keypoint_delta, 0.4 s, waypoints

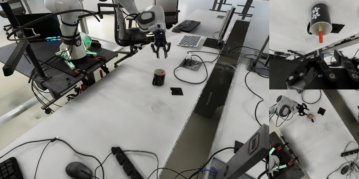R 182 485 878, 9 70 -71, 99 -2 11, 44. Camera 686, 0 66 75, 100 0 0

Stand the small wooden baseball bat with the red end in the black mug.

R495499498500501501491504499
